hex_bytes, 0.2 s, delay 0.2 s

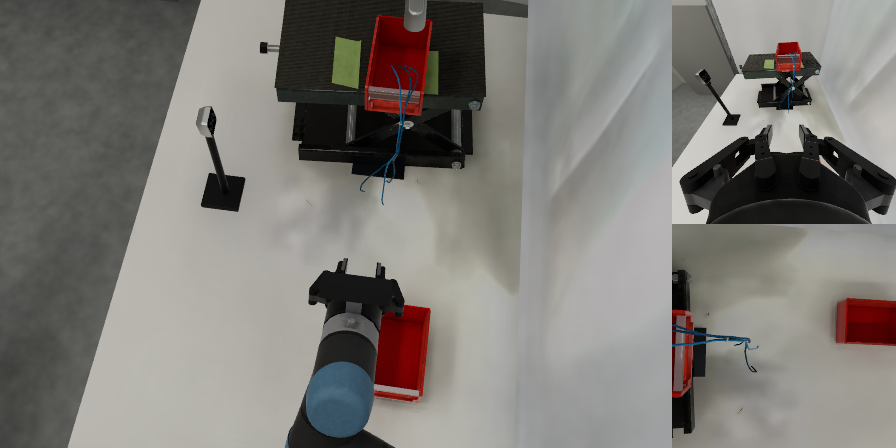R 38 977 392, 12 58 81, 99 0 -14, 43. Camera 1312, 0 90 43, 100 0 0

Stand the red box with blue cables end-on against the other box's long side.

A588339F77E68117E6806
